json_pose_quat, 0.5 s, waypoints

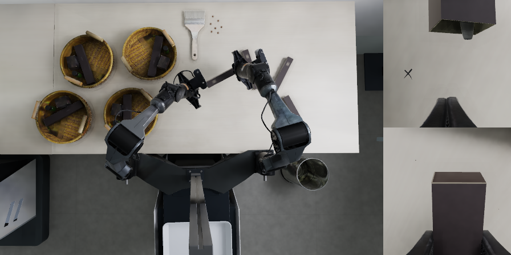R 394 -188 96, 30 15 -94, -85 -41 -34, 27. L 319 -12 68, 20 -40 -89, -90 -44 0, 0. Camera 110 2 1146, 4 1 -100, -3 -100 -1
{"right": {"position": [0.394, -0.188, 0.096], "rotation": [0.148, -0.835, 0.522, -0.088], "gripper": 0.027}, "left": {"position": [0.319, -0.012, 0.068], "rotation": [0.120, 0.826, -0.514, 0.197], "gripper": 0.000}}

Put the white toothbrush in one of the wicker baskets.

{"right": {"rotation": [0.148, -0.836, 0.521, -0.087], "gripper": 0.024}, "left": {"position": [0.319, -0.021, 0.060], "rotation": [0.122, 0.824, -0.516, 0.198]}}
